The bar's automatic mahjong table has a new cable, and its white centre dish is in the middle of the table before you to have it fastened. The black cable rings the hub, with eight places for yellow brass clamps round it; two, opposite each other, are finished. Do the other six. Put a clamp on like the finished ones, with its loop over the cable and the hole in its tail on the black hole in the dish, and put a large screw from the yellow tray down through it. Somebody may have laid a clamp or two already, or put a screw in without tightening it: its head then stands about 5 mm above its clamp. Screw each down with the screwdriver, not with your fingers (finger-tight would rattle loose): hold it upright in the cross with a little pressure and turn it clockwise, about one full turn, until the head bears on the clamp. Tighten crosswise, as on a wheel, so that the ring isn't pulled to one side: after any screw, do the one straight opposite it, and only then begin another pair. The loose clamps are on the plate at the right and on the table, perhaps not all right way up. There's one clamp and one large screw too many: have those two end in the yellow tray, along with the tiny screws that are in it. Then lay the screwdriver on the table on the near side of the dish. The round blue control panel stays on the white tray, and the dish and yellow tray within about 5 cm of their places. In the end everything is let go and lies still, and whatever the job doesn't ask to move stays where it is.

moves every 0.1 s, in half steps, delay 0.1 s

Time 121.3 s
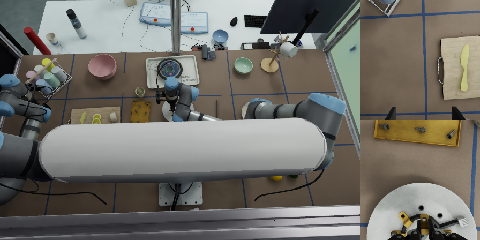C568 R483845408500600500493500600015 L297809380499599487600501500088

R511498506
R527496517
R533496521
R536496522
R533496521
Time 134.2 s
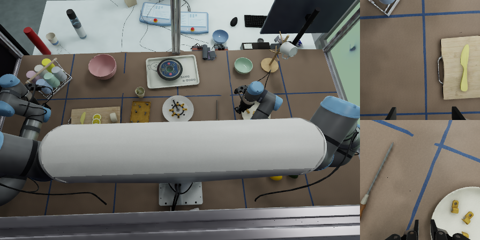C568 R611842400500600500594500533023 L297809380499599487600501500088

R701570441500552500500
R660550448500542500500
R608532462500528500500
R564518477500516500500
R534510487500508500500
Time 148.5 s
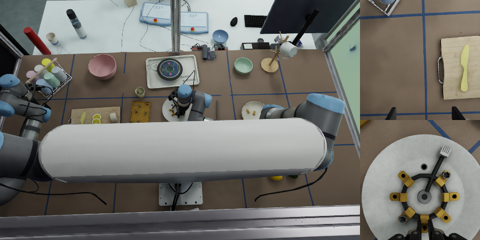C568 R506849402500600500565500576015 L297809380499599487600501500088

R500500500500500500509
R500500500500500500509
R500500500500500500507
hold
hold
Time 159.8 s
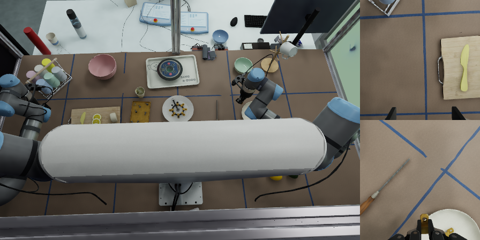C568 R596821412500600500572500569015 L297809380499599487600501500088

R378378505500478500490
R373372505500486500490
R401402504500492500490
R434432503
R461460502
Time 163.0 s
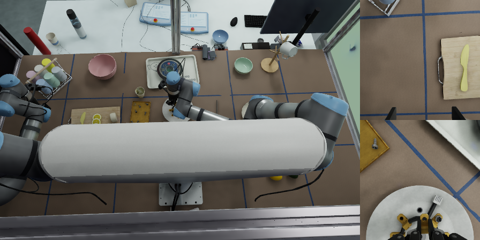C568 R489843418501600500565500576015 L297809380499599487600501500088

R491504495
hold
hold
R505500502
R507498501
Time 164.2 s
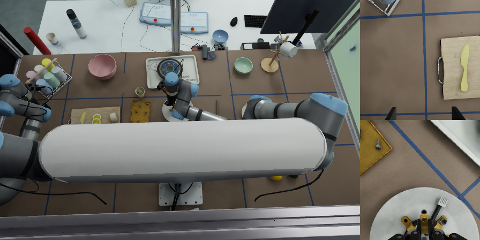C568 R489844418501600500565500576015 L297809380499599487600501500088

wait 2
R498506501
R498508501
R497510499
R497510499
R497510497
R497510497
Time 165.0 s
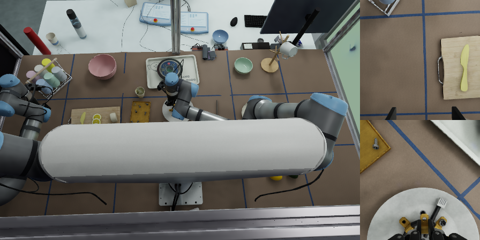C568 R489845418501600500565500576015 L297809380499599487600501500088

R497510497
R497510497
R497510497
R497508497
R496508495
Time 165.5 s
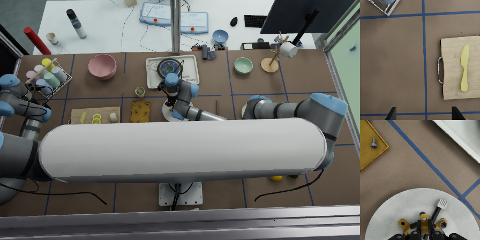C568 R489847418501600500565500576015 L297809380499599487600501500088

R496508495
R496508495
R496508495
R497508497
R497508497
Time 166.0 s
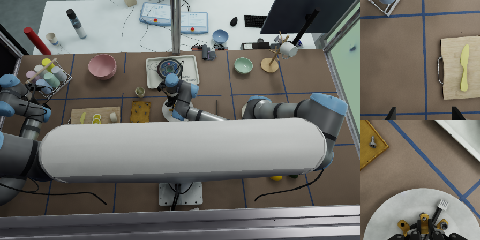C568 R489848418501600500565500576015 L297809380499599487600501500088

R497508497
R497506497
R497506497
R498504496
R498504496
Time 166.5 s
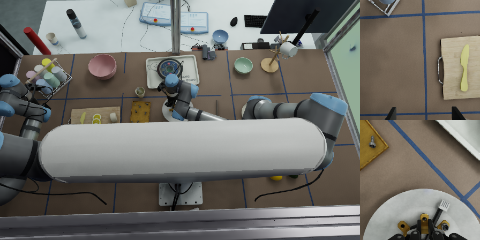C568 R489849418501600500565500576015 L297809380499599487600501500088

R498502496
hold
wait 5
R500498500501500502514
R500498500501500502508
R500498500501500502508
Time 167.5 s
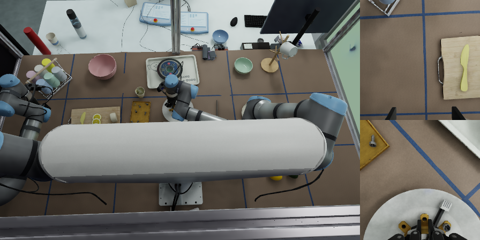C568 R488849417501600500565500576015 L297809380499599487600501500088

R501500502501500502508
R501500502500500500507
hold
hold
hold
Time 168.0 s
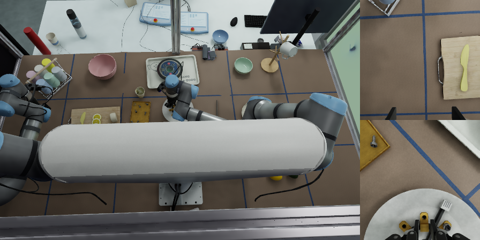C568 R488849417500600500565500576023 L297809380499599487600501500088

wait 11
R500472500
R500444500
R516414497500516500500
R533392496500532500500
R565382494500548500500
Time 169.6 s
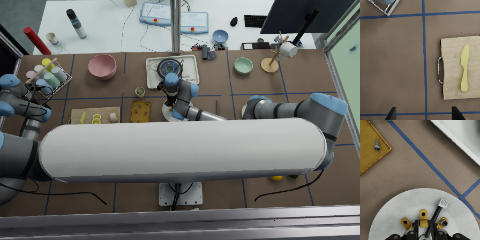C568 R489842418500600500567500574023 L297809380499599487600501500088

R593376492500558500500
R612374491500564500500
R624372490500566500500
R630370487500566500500
R602402488500550500500
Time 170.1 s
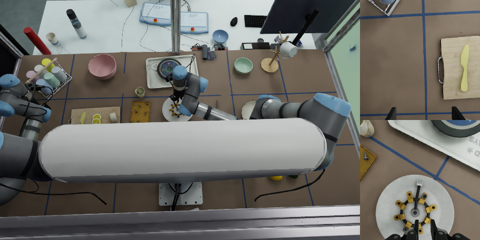C568 R503823417500600500587500550023 L297809380499599487600501500088

R603402490500550500500
R604400489500552500500
R615390489500556500500
R624380490500562500500
R630374487500564500500
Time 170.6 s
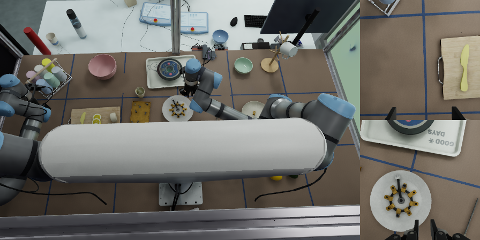C568 R519807415500600500597500524023 L297809380499599487600501500088

R601404491500550500500
R570434491500534500500
R541464495500520500500
R523484497499510498500
R512494497
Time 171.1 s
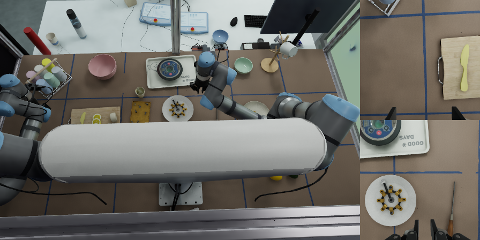C568 R531795414500600500600500503023 L297809380499599487600501500088

R506498499
hold
hold
hold
hold
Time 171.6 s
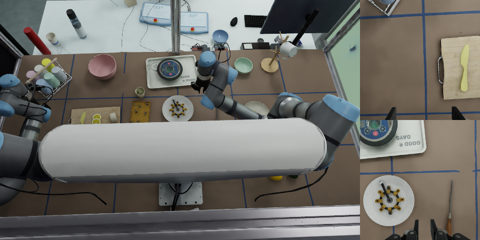C568 R532795414501600500600499502023 L297809380499599487600501500088

hold
R505508502
R526532510501504502500
R562566521501508502500
R608606532500516500500
R656642537500522500500
R703670536500526500500
R671638526500522500500
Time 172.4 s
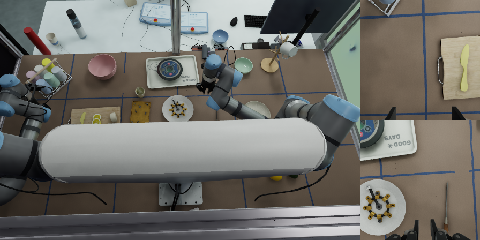C568 R546808418500600500600500496023 L297809380499599487600501500088

R703648516500524500500
R736652502500526500500
R693622497500520500500
R728626482500524500500
R749624466500526500500
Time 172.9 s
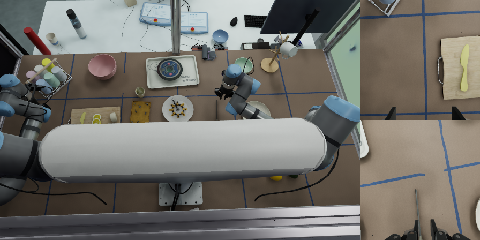C568 R576830420500600500599500484023 L297809380499599487600501500088

R702596469500522500500
R722594454500522500500
R725584441500522500500
R728576432500522500500
R709562429500520500500
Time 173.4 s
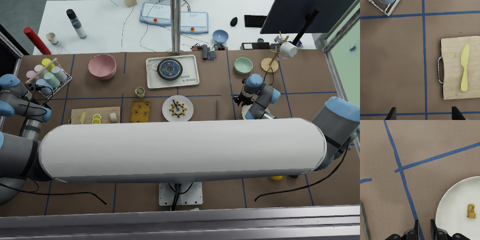C568 R610845414500600500596500472023 L297809380499599487600501500088

R664544440500516500500
R610528457500512500500
R565516474500508500500
R533508486
R517504493
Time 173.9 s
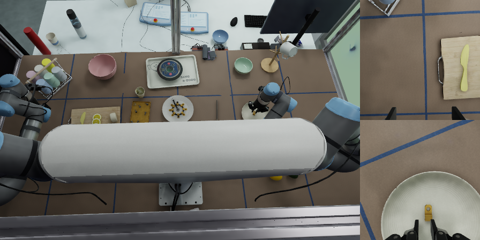C568 R629850407500600501594500466023 L297809380499599487600501500088

R509502496
R506502498
hold
hold
hold
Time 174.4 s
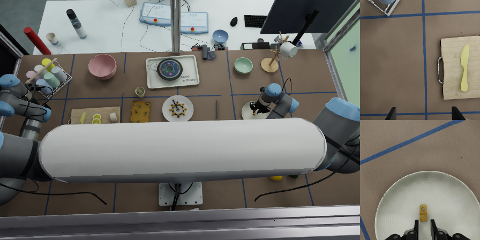C568 R630850406500600500594500465023 L297809380499599487600501500088

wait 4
R499504503500498500505
R499510503500498500505
R500514504500500500505
R500516504500500500505
R500518504
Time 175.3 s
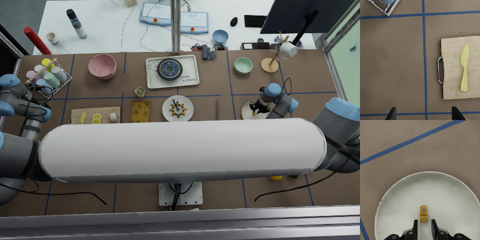C568 R630851407500600500594500465028 L297809380499599487600501500088

R502516504
R502516504
R502514504
R501514502
R501512502
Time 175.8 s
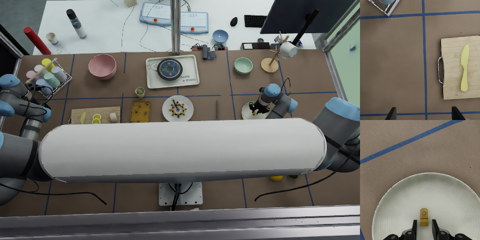C568 R630853407500600500594500465028 L297809380499599487600501500088

R501510502
R501510502
R501510502
R501510502
R501510502
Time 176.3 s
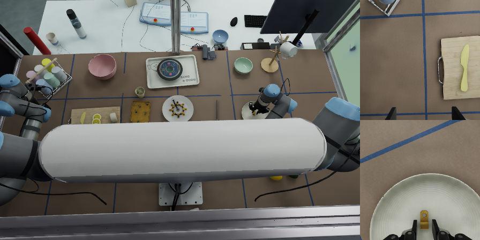C568 R631855408500600500594500465028 L297809380499599487600501500088

R501508502
R501508502
R501508502
R501508502
R501508502
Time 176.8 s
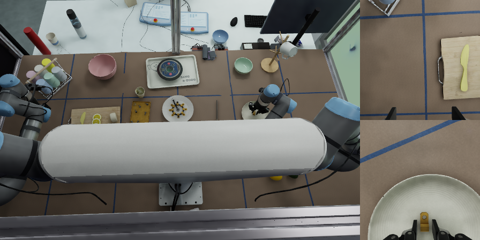C568 R631856408500600500594500465028 L297809380499599487600501500088

R501508502
R500506500
hold
hold
hold
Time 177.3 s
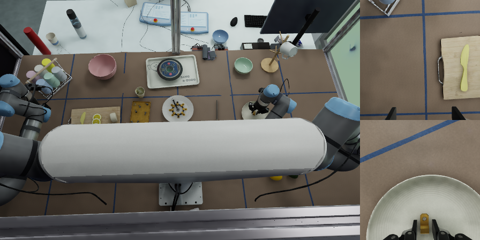C568 R631857408500600500594500465028 L297809380499599487600501500088

hold
R500500500500500500472
R500500500500500500472
R500500500500500500472
hold
R500500500500500500482
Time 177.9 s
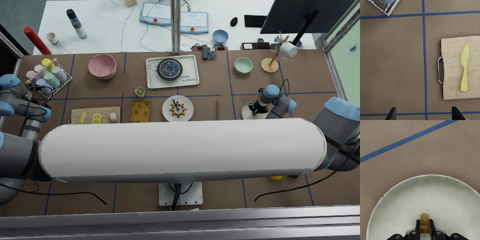C568 R631857408500600500594500465015 L297809380499599487600501500088

R500500500500500500486
R500500500500500500486
R500500500500500500486
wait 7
R500498500
R500470500
R500440500
R484406498500484500490
R467382495500468500490
R435370491500452500490
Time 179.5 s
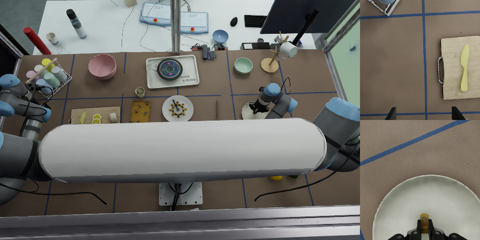C568 R629848408500600500595500470015 L297809380499599487600501500088

R407362486500442500490
R386358484500438500490
R405390487500452500490
R400390485500450500490
R395388485500448500490
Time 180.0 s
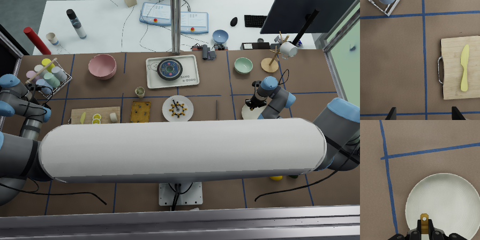C568 R615829406500600500600500498015 L297809380499599487600501500088

R381376482500444500490
R404400485500454500490
R432430488500468500490
R462458493500482500490
R481478495500490500490
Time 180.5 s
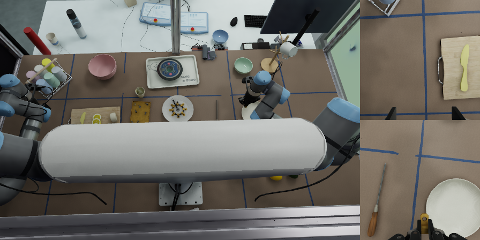C568 R603817404500600500598500518015 L297809380499599487600501500088

R490488498
R495494498
R496496500
hold
hold
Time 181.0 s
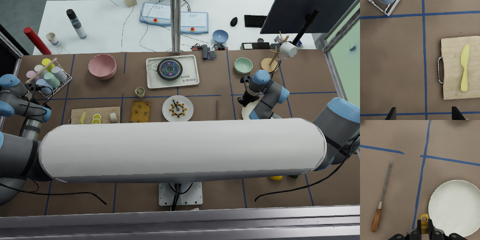C568 R601815404500600500598500521015 L297809380499599487600501500088

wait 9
R494506502
R471518513500496500490
R435536526499490498490
R385558541499484498490
R333578553499478498490
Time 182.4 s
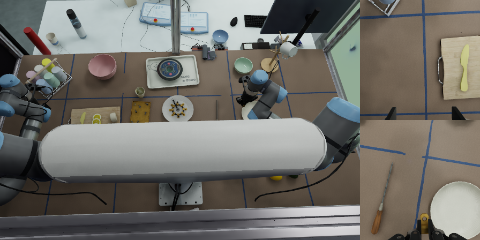C568 R595819407501600500597499523015 L297809380499599487600501500088

R279594554498472496490
R315576541499478498490
R274580533499474498490
R233580518499470498490
R279562509499476498490
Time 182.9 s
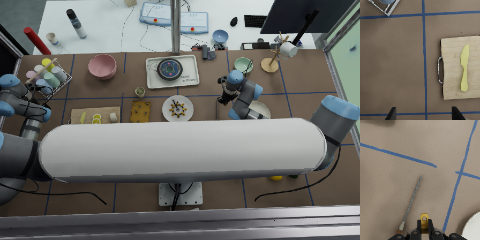C568 R567831413502600500594498534015 L297809380499599487600501500088

R231560493500472500490
R299542489500480500490
R249540470500474500490
R205532447500470500490
R254524450500476500490
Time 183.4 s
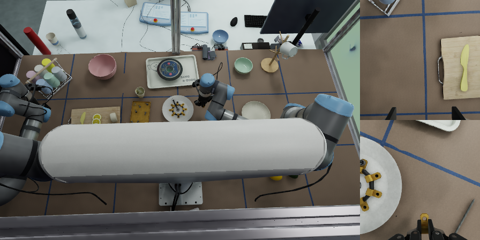C568 R531840412503600500589498546015 L297809380499599487600501500088

R220512428501472502490
R294504441501480502490
R264494419499478503490
R246482401499476503490
R294482417499480503490
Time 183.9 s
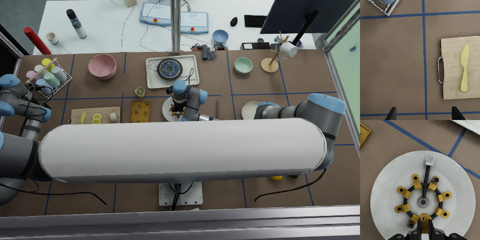C568 R490841400502600500581498558015 L297809380499599487600501500088

R287472405499480503490
R303464403499482503490
R320462406499482503490
R355464421501486502490
R400474445501490502490
